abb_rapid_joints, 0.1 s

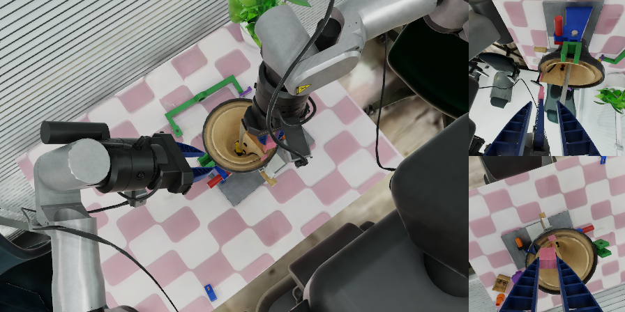R joints -100 -44 78 -99 76 -77 3, 322 -6 255, -12 12 -98, 28 96 9, 23. L joints -53 63 -34 -86 118 89 -32, 354 132 281, -23 -66 -71, 97 -7 -25, 35. Camera 153 208 1120, 20 -15 -97, -59 -81 0
T_ROB_R: MoveAbsJ [-100.2,-44.5,78.2,-99.3,76.3,-77.1,2.6], vmax, fine, tool0;
T_ROB_R: g_MoveTo 22.7;
T_ROB_L: MoveAbsJ [-53.4,62.8,-34.1,-86.1,118.2,88.6,-31.6], vmax, fine, tool0;
T_ROB_L: g_MoveTo 34.6;

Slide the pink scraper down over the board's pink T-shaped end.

T_ROB_R: MoveAbsJ [-108.0,-39.9,84.1,-102.6,78.5,-74.9,-1.0], vmax, fine, tool0;
T_ROB_R: g_MoveTo 0.0;
T_ROB_L: MoveAbsJ [-53.5,62.7,-34.1,-85.9,118.2,88.6,-31.5], vmax, fine, tool0;
T_ROB_L: g_MoveTo 35.3;
